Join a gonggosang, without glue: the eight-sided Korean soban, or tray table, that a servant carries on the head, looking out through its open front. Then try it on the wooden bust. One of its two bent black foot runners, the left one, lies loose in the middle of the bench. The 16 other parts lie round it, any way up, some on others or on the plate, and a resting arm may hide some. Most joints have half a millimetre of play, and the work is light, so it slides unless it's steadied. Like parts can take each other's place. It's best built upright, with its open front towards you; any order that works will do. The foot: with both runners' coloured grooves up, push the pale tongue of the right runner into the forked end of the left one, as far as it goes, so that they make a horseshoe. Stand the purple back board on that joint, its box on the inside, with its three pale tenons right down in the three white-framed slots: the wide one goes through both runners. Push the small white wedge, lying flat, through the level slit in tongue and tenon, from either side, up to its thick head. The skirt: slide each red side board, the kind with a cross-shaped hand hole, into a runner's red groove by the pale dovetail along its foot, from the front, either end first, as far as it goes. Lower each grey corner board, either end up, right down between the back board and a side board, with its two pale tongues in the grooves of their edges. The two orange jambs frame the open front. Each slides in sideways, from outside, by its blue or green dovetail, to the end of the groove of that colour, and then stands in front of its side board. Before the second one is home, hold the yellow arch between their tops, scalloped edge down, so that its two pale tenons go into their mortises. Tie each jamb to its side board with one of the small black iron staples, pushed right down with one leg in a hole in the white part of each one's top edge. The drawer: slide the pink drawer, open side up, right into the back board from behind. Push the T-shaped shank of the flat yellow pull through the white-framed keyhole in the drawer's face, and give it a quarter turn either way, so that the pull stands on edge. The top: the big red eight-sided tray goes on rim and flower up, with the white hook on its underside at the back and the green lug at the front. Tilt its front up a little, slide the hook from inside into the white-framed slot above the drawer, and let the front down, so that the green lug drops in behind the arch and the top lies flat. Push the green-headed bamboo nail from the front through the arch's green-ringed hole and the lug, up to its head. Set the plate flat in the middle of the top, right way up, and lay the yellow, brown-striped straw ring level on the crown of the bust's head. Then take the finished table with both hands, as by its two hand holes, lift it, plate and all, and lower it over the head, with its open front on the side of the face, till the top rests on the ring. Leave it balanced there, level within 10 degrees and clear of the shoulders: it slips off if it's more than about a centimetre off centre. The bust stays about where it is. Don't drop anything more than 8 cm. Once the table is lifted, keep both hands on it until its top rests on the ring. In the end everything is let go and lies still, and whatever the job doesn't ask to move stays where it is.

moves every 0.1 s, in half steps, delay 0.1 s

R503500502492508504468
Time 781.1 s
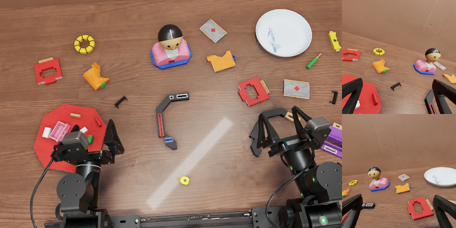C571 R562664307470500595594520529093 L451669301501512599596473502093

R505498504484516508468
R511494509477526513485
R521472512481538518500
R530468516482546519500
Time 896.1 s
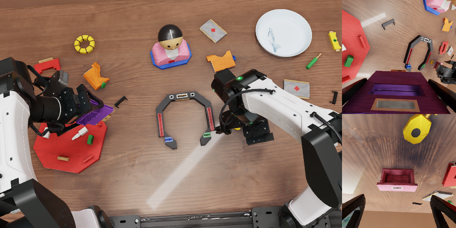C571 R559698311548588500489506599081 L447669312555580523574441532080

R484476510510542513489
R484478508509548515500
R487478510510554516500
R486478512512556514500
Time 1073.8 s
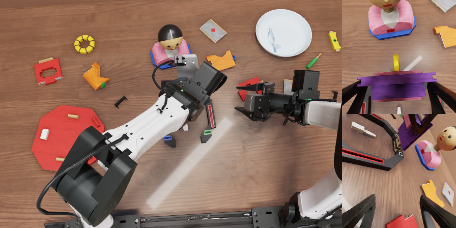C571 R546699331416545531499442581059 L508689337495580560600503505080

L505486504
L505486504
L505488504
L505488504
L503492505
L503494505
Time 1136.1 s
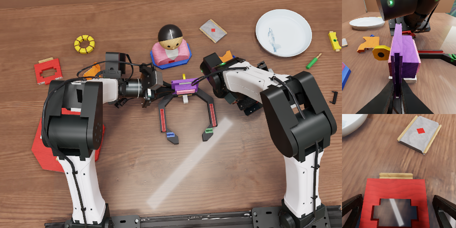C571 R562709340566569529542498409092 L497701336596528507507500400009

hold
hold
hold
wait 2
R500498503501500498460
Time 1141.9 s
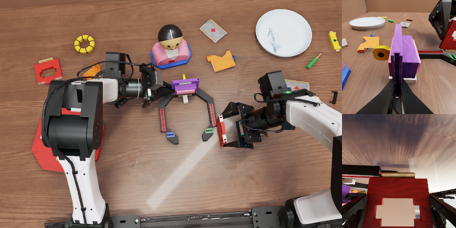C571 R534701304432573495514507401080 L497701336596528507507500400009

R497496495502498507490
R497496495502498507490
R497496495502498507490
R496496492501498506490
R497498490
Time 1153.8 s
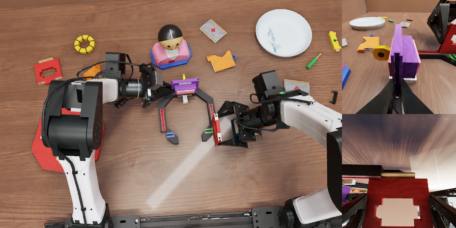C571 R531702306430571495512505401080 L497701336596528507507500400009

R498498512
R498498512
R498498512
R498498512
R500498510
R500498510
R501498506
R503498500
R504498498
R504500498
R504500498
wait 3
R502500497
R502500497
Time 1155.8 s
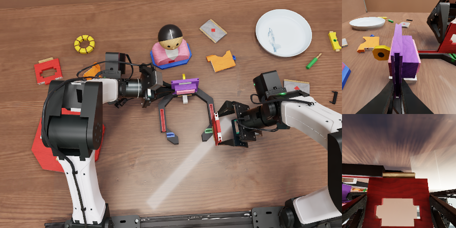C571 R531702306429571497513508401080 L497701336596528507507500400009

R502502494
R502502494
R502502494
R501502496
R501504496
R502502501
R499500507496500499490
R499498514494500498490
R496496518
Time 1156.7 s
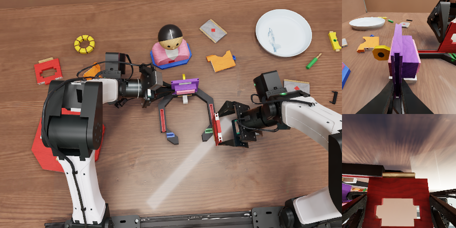C571 R531701305430571496513507401080 L497701336596528507507500400009

R496498528
R496502530
R495502532
R496502537
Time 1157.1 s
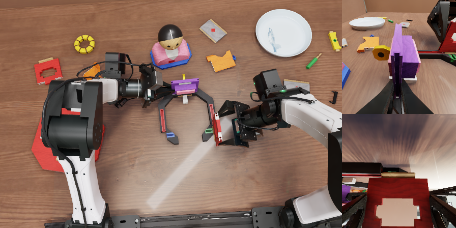C571 R531701306430571494513504401080 L497701336596528507507500400009

R495500542
R495500545
R494500549507500501490
R495498555508500499490 L502502497
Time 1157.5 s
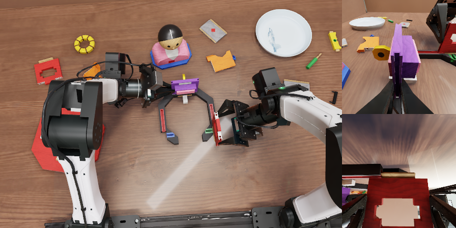C571 R531701306430571492513501401080 L497701336596528507507500400009

R495498557511500499490 L502502497
R494494559513500500490 L504502495
R493494563513502500490 L505502494
R495494565514502501490 L506502492
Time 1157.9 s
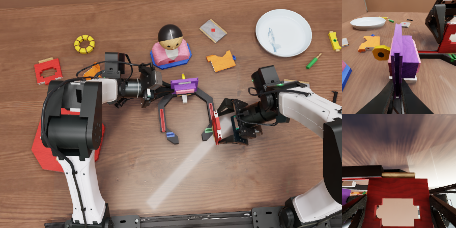C571 R531701307430571490513499401080 L497701336596528508508500400009

R495494567514502501490 L509502489
R500500500500500500490 L500500500500500500491
R500500500
hold
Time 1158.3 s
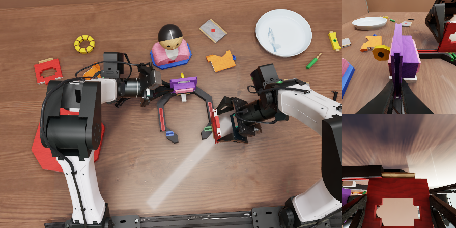C571 R531701308430571490514499401080 L496701337595528509509502400009

hold
hold
R499504502510498500490
R497506500522496502490
R499504502517498501490
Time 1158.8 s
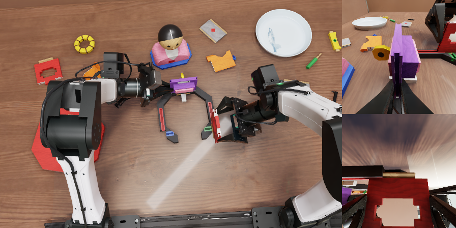C571 R531702308430571491514501401080 L496701337595528509509502400009

R500502503508498499490
R501502506
R501502508
R499502507
R499502507
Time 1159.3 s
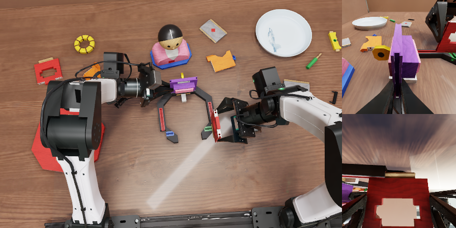C571 R531702308429570496514508401080 L496701337596528509509502400009

R499502507
R499502507
R499502507
R499502507
R499502507
R499500507
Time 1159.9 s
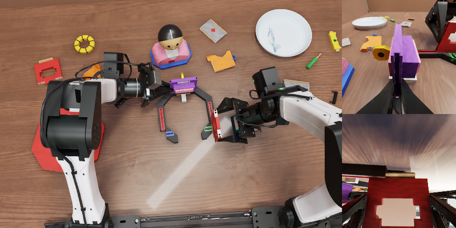C571 R531702308429571496515509401080 L496701337596528509509501400009

R499500507
R499500507
R499500507
R499500504
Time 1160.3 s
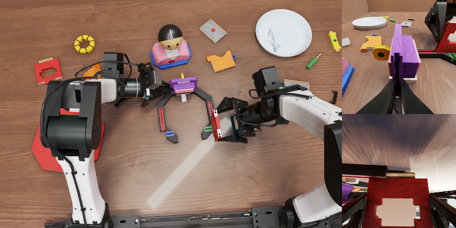C571 R531702309429571496515508401080 L496701337596528509509501400009

R499500504
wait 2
R499500502498500499490
R497498500497498498490
R499498507
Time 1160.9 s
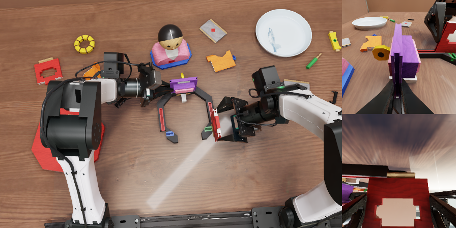C571 R531702309430571495515508401080 L496701337596528509509501400009

R502498514
R499498517
R498498519504500501490
R498498522
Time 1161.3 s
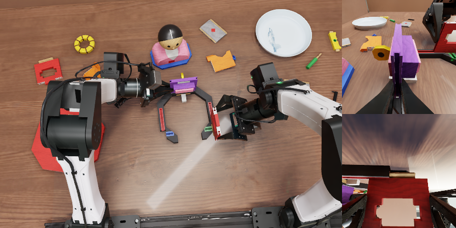C571 R530702310431572493515505401080 L496701337596528509509501400009

R497498523
R499498527507500501490
R498498529507500501490
R498496532507500501490
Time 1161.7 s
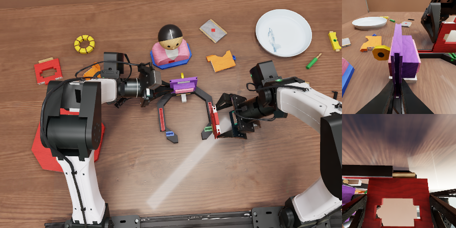C571 R530702311431572493515505401080 L496701337596528509509501400009

R498496534509500502490
R498496534509500502490
R497496536509500502490
R497496533510500503490
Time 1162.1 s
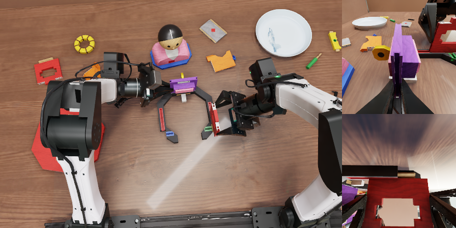C571 R530702313431572492515504401080 L496701337595528509509502400009

R498496529510500503490
R499496524510500503490
R499496524509500502490
R500496523509500502490
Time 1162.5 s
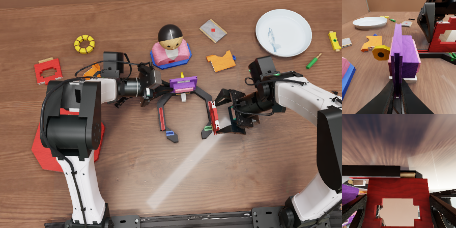C571 R530702314431572492515504401080 L496700337595529509509502400009

R499496520509500502490
R499496520509500502490
R499496520509500502490
R501496518509500502490
R499496524509500502490 L502500497
R499496530509500502490 L504500495
R498496534509500502490 L504500495
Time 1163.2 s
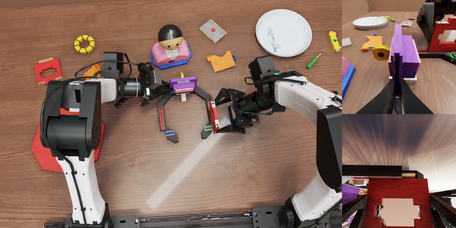C571 R530702315431572492515504401080 L496700337595529509509502400009

R499494537510500503490 L505500494498502499491
R498494542510500503490 L506502492
R496494543510502503490 L507500491
R497492546510502503490 L510502487495504496491
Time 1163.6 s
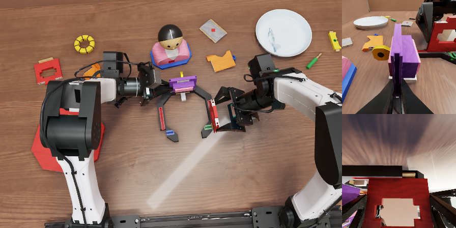C571 R530702316431572491517504401080 L496701338595529510510502401009

R497492549510504503490 L512502484495506496491
R497492552510504503490 L512502482495506496491
R497492552510504503490 L515502478494506495491
R498492554512504502490 L517502475492508494491
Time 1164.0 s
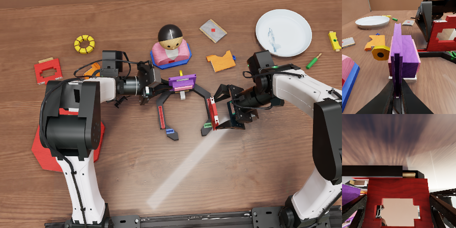C571 R529702318431572490517503402080 L495700339595530511511503401009

R500500500500500500490 L500500500500500500491
R500500500 L500500500
hold
hold
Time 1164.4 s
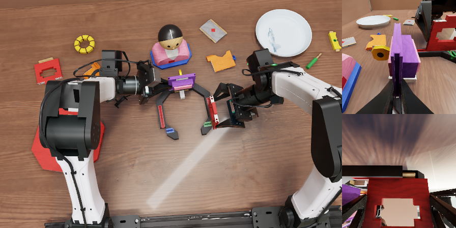C571 R529702319431572490518503402080 L495700339595530512511504401009

R502498501500500500514
R503496500500500500507
R502496501500500500505
R502500491
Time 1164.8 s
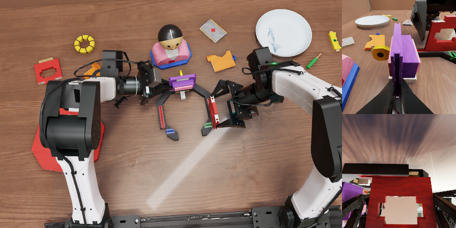C571 R529701320432572491518505402089 L495700339595530511510503401009

R502502488 L496500502
R503502487 L496500502
R503502487 L496500502
R502502488 L496500502
R502502488
R502502491 L496500502
R502502491
R500502490
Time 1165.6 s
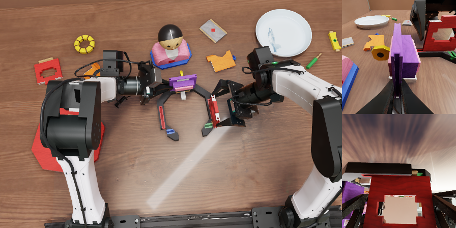C571 R529701320432573491518505402087 L496700339595530510510503401009

R499502492
R499502492
R499500494
hold
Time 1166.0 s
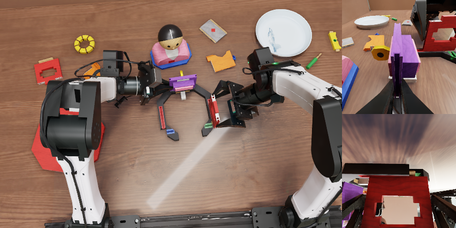C571 R529701319431572490518504402087 L496700339595530510510503401009

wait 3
R499500504
R498498512
R496498518
R496498525
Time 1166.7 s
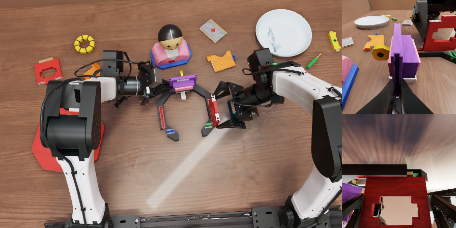C571 R529701319431572489518503402087 L496700339595530510510503401009

R494498533
R494498536
R494496536
R494496536
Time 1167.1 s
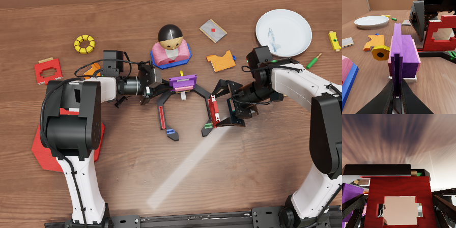C571 R529701320432572489518502402087 L496700339595530510510503401009

R495498539
R495498539
R496498537
R496498537
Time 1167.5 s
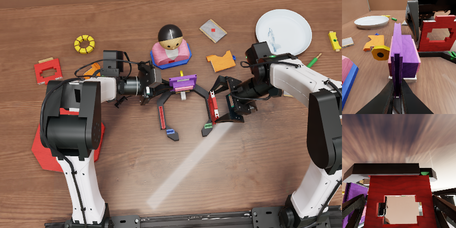C571 R528701323432572489518502402087 L496700339595530510510503401009

R495498532
R496500528
R498500522
R498500522
